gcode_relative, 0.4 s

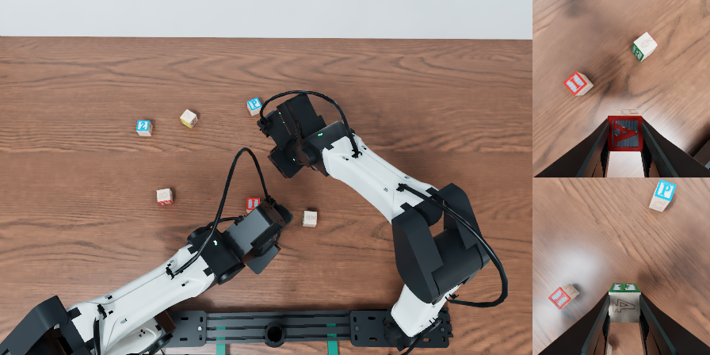R 372 -12 94, 30 30 -90, 71 -71 0, 30. L 180 32 87, 29 -30 -91, -69 -72 2, 30. Camera 27 24 892, 34 0 -94, 0 -100 0

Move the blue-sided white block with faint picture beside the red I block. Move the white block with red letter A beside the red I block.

T1 G91 G1 X-0.3 Y12.6 Z-23.3 A0.1 B-0.1 C0.8 S0.0
T2 G91 G1 X-2.8 Y-13.1 Z-23.1 A-0.1 B-0.2 C-1.2 S0.6
